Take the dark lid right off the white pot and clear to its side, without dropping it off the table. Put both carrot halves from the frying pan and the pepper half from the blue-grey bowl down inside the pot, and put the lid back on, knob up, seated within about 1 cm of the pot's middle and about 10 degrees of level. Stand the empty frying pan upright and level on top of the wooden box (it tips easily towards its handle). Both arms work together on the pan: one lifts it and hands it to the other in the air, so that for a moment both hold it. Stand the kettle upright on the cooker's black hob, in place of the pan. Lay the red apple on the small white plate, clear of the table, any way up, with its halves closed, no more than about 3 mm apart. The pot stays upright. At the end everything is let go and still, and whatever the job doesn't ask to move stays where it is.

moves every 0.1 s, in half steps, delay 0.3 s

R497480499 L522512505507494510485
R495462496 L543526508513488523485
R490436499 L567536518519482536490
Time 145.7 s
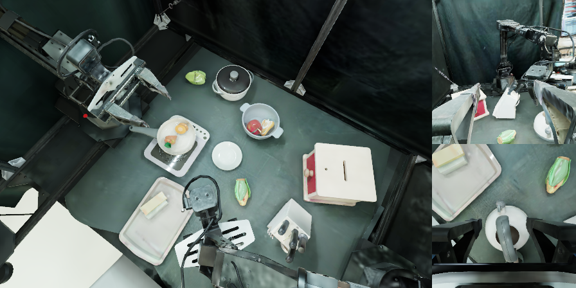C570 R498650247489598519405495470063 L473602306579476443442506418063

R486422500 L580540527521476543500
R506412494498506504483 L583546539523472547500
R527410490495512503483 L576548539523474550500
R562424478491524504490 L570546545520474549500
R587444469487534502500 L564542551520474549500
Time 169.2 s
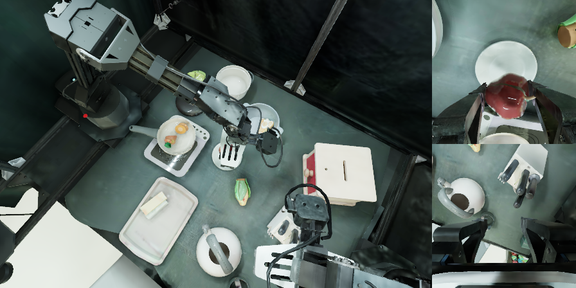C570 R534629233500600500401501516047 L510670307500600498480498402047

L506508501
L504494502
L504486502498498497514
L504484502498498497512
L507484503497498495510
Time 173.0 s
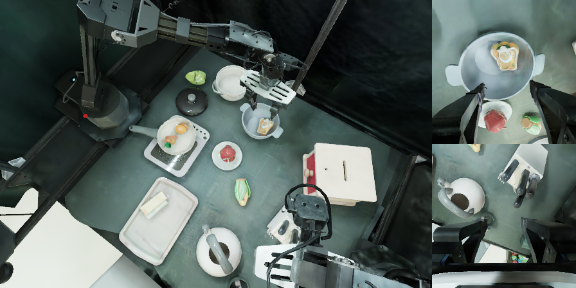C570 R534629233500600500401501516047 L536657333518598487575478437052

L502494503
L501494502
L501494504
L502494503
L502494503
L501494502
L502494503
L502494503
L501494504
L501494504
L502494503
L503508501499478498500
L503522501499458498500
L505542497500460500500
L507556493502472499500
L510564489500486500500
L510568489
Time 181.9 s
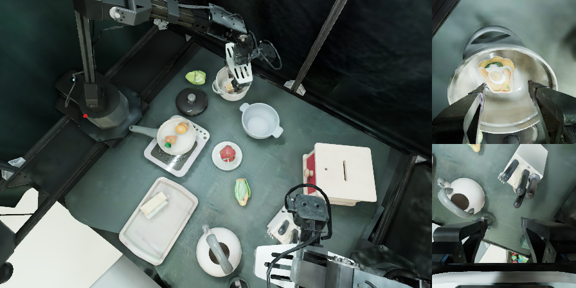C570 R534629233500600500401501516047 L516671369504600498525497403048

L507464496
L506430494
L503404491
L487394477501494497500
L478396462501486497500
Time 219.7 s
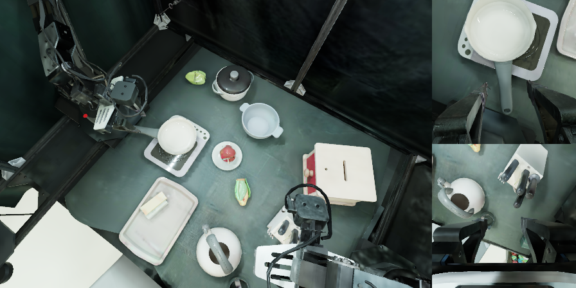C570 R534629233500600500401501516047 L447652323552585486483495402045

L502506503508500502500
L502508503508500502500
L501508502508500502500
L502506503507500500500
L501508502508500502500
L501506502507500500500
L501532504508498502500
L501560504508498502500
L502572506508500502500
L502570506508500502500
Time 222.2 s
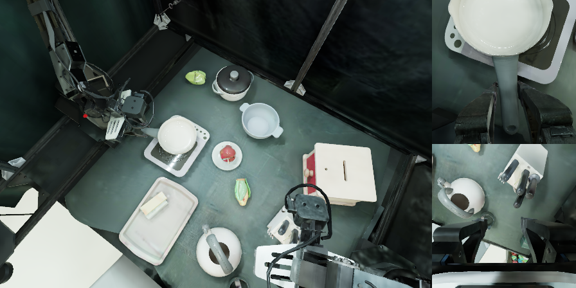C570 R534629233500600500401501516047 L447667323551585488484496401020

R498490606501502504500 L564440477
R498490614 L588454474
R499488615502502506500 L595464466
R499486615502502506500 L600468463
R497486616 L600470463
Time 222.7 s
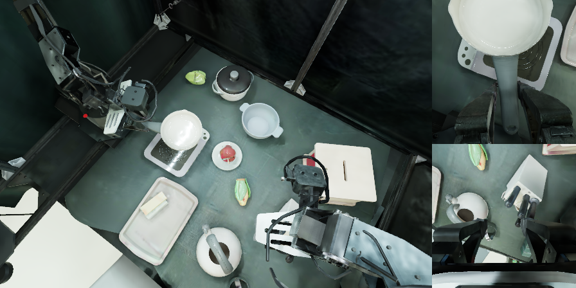C570 R535628248499600499401499515047 L454653321552585489484497401020

R496486615501500504500 L600470463501502502490
R498486614502500506500 L600472463
R499486615502500506500 L602470462
R499486615502500506500 L602470462
R506498601 L602468462
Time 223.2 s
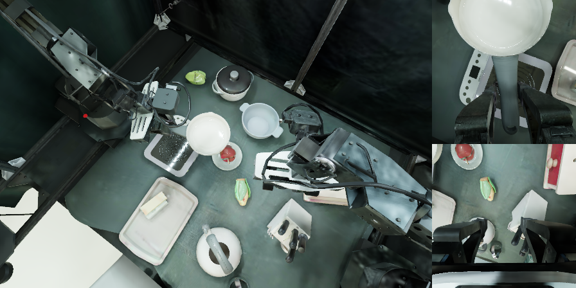C570 R535626273496600500401496515047 L473646315551585490484498401020

R515510586502500506500 L603468464
R521524553 L588474471
R524532530 L573478473
R517524511 L546488482
R506510501 L524494489
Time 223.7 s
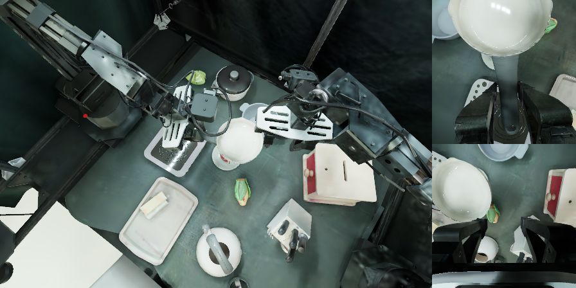C570 R537627294493600500401494515047 L493639308550586490483498401020

R501496497 L514496496
R501492497 L511498495
R501492497 L511500498
R501492497 L511498498
R501492497 L509498496
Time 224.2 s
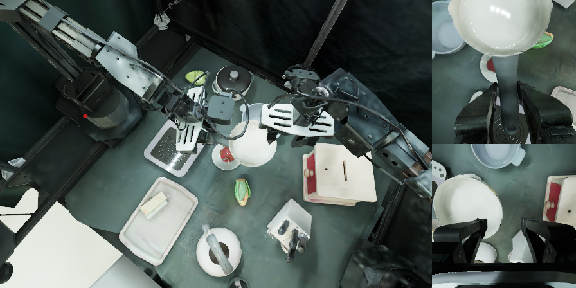C570 R539631297493600500401493516047 L499637305550586490484498401020

R501492497 L509498496
R501492497 L509500496
R501492497 L509498496
R500492500 L509498496
R502494499 L509498496
L509498496
R502496499 L509498496
R500494500 L511498495
L511498495
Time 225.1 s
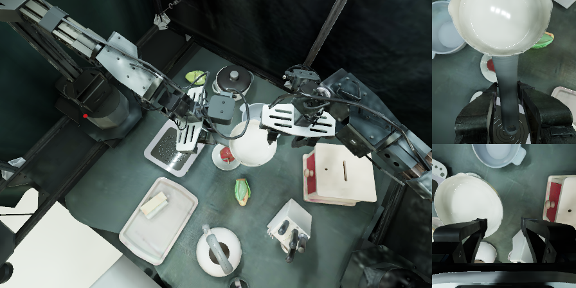C570 R539631297492600500401492515047 L500637305550586490484498401020

L509498496
L509500496
L509498496
L509498496
L509498496
L509500496
L509500496
L508498497
L508498497
L508498497
R495524508499496506500 L508498497
R493546514500494512500 L508498497
R493560514500494512500 L506500498
R498564511501496509500 L506498498
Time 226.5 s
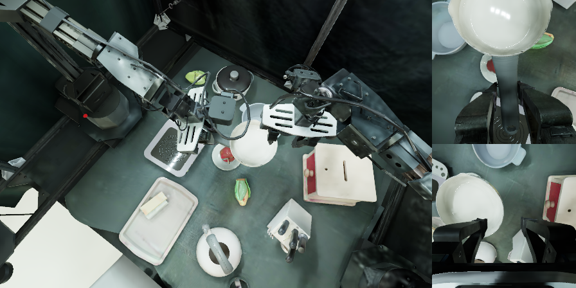C570 R539631297491600500401491514047 L500637305550586490484498401020

R499562506 L506498498
R501560502 L506498498
R502542499 L504498499
R502528499
R504524499496502498460 L504500499
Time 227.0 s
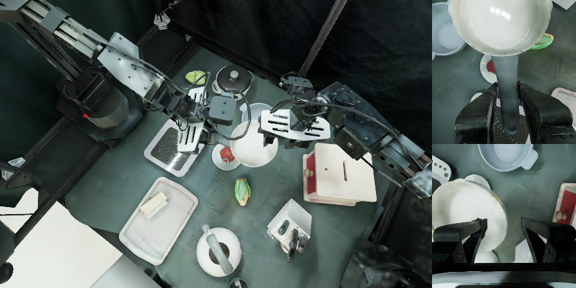C570 R537640299484599502402484510047 L500637305550586490484498401020

R503522498496500498460
R502520499496500498467
R504518499495500496486
R502518499496500498493
R502518499496502498493
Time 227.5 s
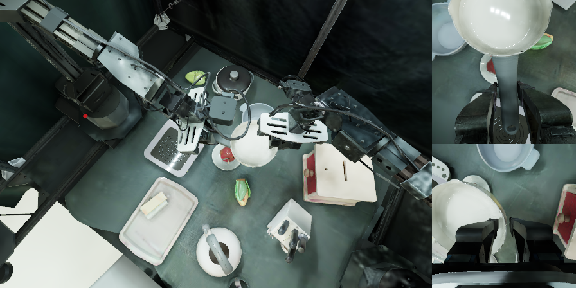C570 R537642299483599502402483510011 L500637305550586490484498401020

R502518499496502498493
R502518499
R500518500
R500518500
R499518498
R499518498
R499518498
R499518498
R500518500
R499518498
R500514500
R502514499
R500510500
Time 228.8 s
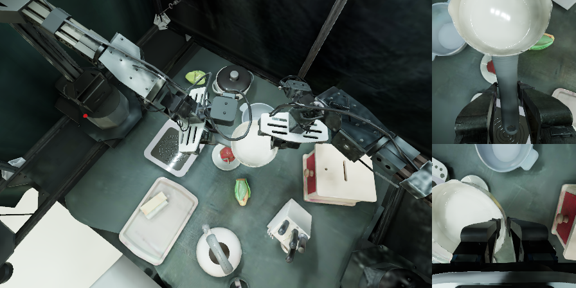C570 R538643299484599502402484510008 L501638305550586490484498401020

R500512500
R500512500
R500512500
R500512500
R502512499
R500508500
R500508500
R500510500 L500500500499500498526
R502510499 L500498500499500498526
R500506500 L499500498499500498522
R500504500499500498495 L496506501501500502505
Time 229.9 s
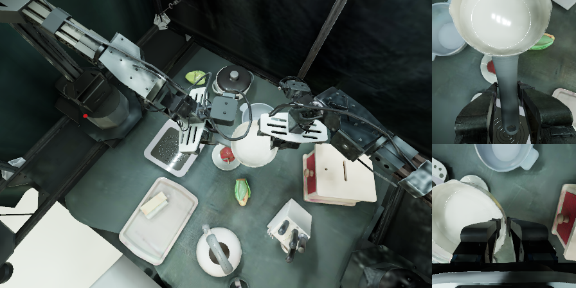C570 R538644299484599501402484510008 L501638305550586490484498401022

L493510500
L492512503
L492512503
L488486503
L479464501502498506500
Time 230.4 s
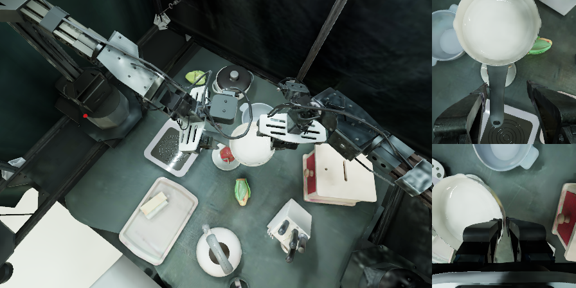C570 R538645299485599500402485511005 L502636305553584489483498401045

L480456470504510509500
L481462438507522514500
R527494494 L485486404510534520500
R557488489 L490504390513538523500
R594480479501502497497 L493518380513540523500
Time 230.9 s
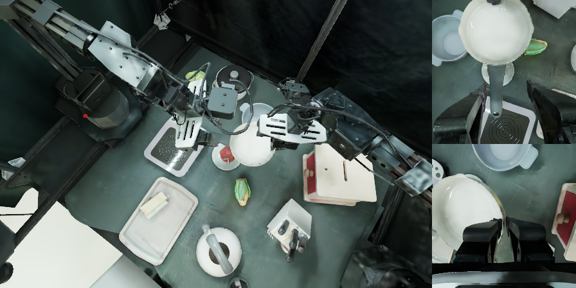C570 R538645299485599500402485511005 L501628303552585488480499402045

R617474478 L495520379514540522500
R626474473501504497497 L498526380514542522500
R628478469 L498528380514542522500
R627486467499504496497 L502532382513542523506
R627492467 L503534384514540522506
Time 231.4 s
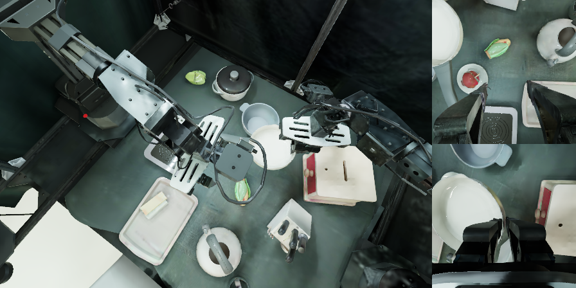C570 R553643296487599500402487511005 L503626278537591483452503412045

R622500468499504496497 L505536384514540522500
R618506468 L504538385514542522500
R615510468498502497497 L497540397511540521500
R612514467498502497497 L490540411511536521500
R597516470 L474542445507522514500
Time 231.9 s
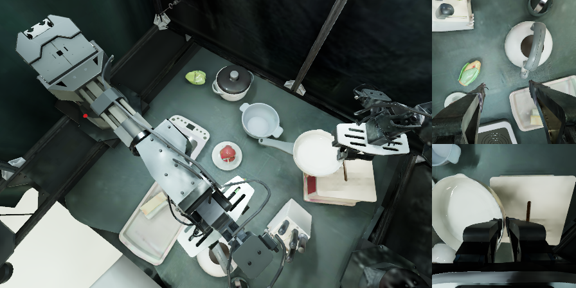C570 R580640291489599501402489514005 L507631252520596483426503433050

R581518474496504498497 L459544474504510509500
R546512482 L466524491501504504500
R518508488 L474506500
R503506491 L482488505
R500506493 L484488505
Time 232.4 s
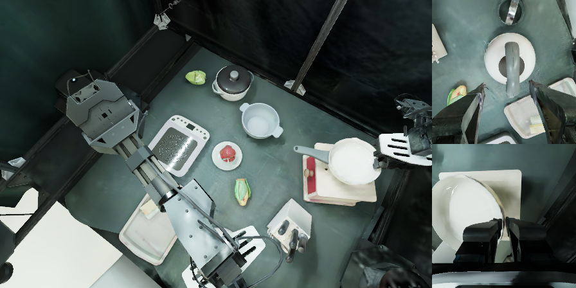C570 R601642286491600501402491515005 L507641237509599486415500448050

R500506493 L486488507
R500506493 L486490507
R500506493 L484488505
R500506493 L484490505
R500506493 L484490505
R500506493 L486490507
R499504496 L484490505
